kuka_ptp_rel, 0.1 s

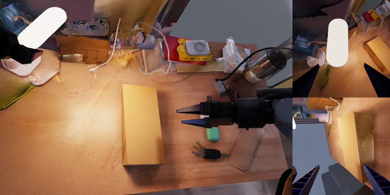R joints -17 -55 25 -102 -110 54 -74, 326 -93 173, 18 84 -51, -11 -49 -86, 103. L joints -33 67 5 -84 90 84 114, 475 348 319, 45 -47 -76, -56 -81 17, 103. Camera 145 216 871, 32 -26 -91, -8 -97 24

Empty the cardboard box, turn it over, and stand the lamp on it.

R: GRIP(103.4)
L: PTP_REL {A1 -1.46, A2 -0.18, A3 -0.81, A4 1.79, A5 0.09, A6 0.77, A7 1.39}
